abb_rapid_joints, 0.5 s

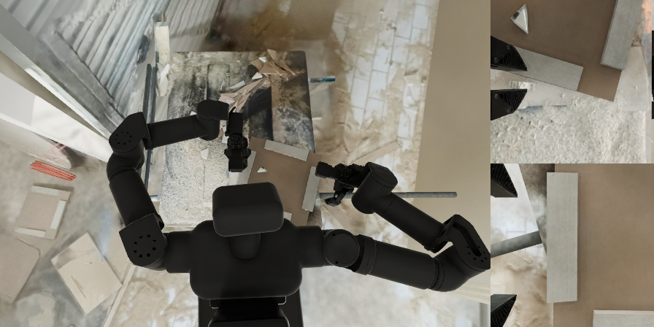R joints 82 -73 -64 -153 -18 59 52, 238 -331 38, 6 16 -98, 95 -30 0, 108. L joints -88 28 -100 -100 2 -21 -82, 321 23 61, -26 0 -97, 2 100 0, 24. Camera -17 -7 1164, 30 0 -95, -2 -100 -1
T_ROB_R: MoveAbsJ [81.8,-72.5,-63.8,-152.8,-18.2,58.7,51.6], vmax, fine, tool0;
T_ROB_R: g_MoveTo 108.0;
T_ROB_L: MoveAbsJ [-87.9,27.8,-100.0,-99.6,1.9,-21.1,-82.4], vmax, fine, tool0;
T_ROB_L: g_MoveTo 24.3;

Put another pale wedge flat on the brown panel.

T_ROB_L: MoveAbsJ [-88.0,26.7,-100.3,-96.4,0.3,-29.1,-82.6], vmax, fine, tool0;
T_ROB_L: g_MoveTo 22.8;
